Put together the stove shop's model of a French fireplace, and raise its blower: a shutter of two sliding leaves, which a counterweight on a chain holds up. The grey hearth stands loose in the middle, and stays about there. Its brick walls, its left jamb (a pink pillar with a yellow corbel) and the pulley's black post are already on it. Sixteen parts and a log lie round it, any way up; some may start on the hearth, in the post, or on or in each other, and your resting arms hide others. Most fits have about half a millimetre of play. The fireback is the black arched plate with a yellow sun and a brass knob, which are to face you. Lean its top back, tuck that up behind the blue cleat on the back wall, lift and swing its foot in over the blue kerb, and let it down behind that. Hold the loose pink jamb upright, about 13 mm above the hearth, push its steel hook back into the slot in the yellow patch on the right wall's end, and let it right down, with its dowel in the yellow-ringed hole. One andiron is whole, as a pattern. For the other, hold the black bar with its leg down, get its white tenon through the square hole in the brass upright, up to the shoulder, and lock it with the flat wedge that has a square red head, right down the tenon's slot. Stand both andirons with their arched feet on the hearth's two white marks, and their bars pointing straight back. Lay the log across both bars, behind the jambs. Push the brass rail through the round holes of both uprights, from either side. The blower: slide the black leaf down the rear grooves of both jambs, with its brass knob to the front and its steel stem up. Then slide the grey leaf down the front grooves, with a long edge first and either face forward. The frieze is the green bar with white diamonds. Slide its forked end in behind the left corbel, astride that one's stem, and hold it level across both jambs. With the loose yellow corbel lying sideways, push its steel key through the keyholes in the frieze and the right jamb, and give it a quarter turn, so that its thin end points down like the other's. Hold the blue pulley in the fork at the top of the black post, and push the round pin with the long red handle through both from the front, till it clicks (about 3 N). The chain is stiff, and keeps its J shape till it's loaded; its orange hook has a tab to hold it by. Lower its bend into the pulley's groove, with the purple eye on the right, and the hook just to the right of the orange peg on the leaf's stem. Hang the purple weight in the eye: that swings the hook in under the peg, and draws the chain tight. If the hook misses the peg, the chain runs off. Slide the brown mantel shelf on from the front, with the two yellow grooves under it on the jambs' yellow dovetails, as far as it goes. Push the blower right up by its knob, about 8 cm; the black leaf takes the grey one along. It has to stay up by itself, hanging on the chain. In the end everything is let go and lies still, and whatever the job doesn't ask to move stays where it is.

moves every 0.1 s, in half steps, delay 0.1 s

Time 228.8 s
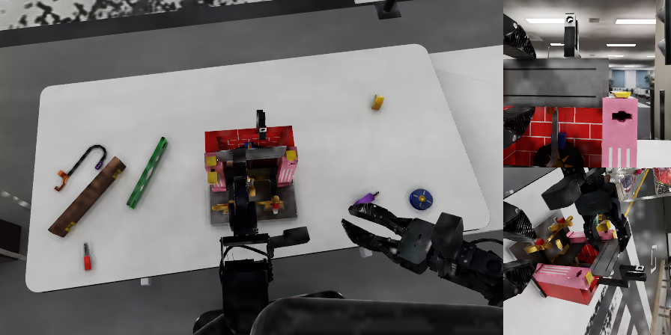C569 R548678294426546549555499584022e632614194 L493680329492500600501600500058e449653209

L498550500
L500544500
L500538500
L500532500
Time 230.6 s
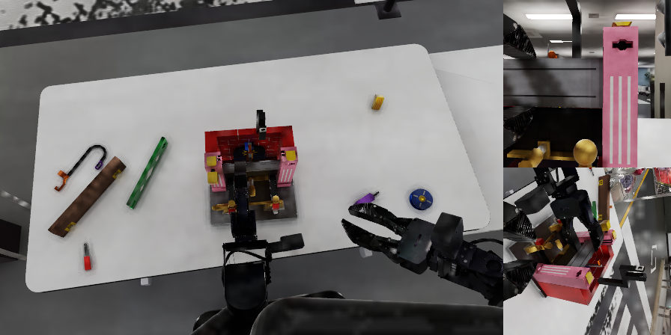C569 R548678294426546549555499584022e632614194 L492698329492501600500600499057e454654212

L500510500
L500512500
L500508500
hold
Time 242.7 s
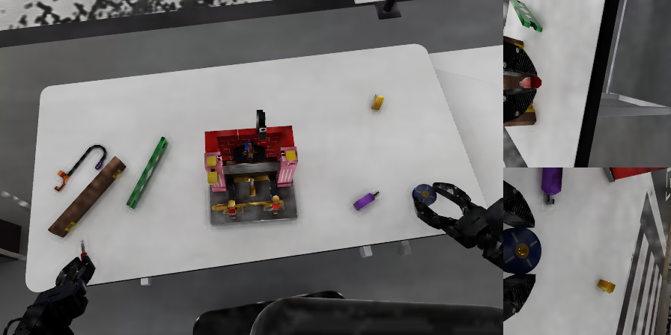C569 R607717320453550573581491558055e623633209 L401716276491571570405515472014e392596198

R460460513515484489490 L545476517505502479490
R457460514515484489490 L543476517503502480490
R445456514516480483490 L555470519505502472490
R454456513513482489490 L545474519506502477490
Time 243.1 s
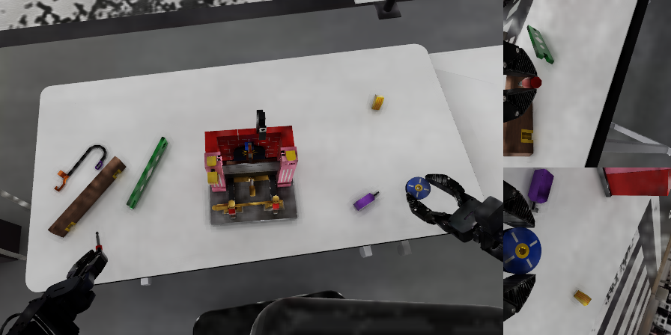C569 R600710322450548572571476566055e626631208 L412711280505569572409533474014e391593198

R452458511513482489490 L541478516505502479490
R446456512516480483490 L553472519505502472490
R452460511515484489490 L543476517505502479490
R450462511513484489490 L541474518505502479490
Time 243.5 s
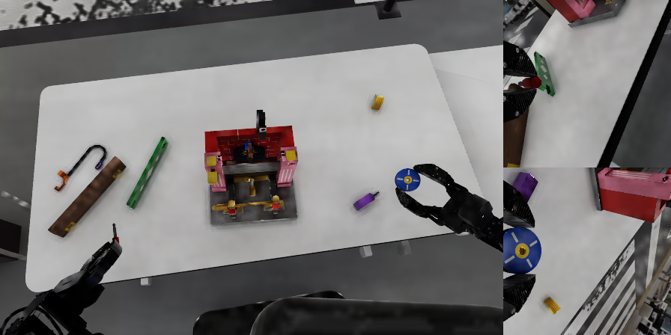C569 R591702324446547570560462571055e628628208 L422705284518564575417550477014e390591198

R442456511516480483490 L553472519505502472490
R448456510515482489490 L545474519505502479490
R449460508513484489490 L543476519505500479490
R440456508514480485490 L553474519505502472490
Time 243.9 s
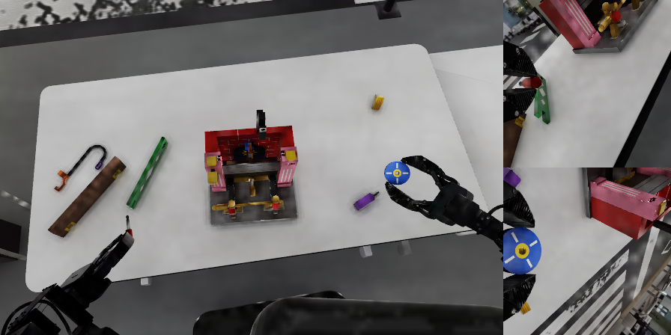C569 R582696326443546568547450573055e630627209 L431700287529558577426564480014e390592199

R444454509513482489490 L547476518503502478490
R447456508513482487490 L545476519505502479490
R438454508516480485490 L555470519507502473490
R442454509515484489490 L545476517505502479490
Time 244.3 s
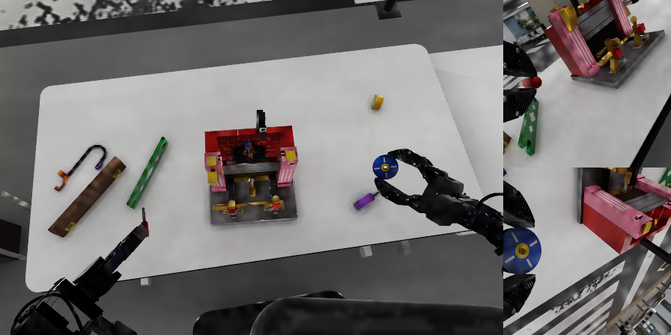C569 R572689327441547565531439573055e632626211 L441695291539549578439577483014e391593199

R444454509515484489490 L545476517505502479490
R438450508516480485490 L553472521505502472490
R445454507513482489490 L543478517504502476490
R445454507513482489490 L543476519505500479490
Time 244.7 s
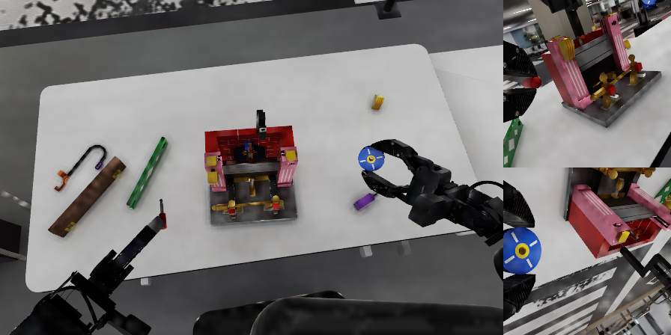C569 R562682329438547563516429569055e633625214 L451690294548538579453587486014e391597201

R441450506516480485490 L551474520504500474490
R445450505515482487490 L547476518504502476490
R445452505513482487490 L543476519506502477490
R441450506514480485490 L549474520507502473490
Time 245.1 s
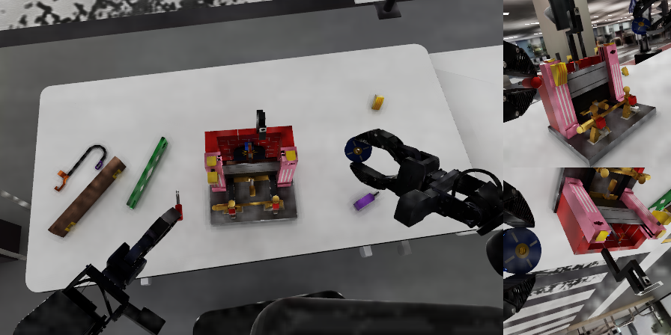C569 R553674330437549560501422563055e635625219 L460684298555527579469594489014e393602202

R445452505513482489490 L543478517505502479490
R445452505513482487490 L543478517503502478490e515536499
R441450506516478483490 L551472520505502472490e518544500
R448452504515482489490 L542478514504500476490
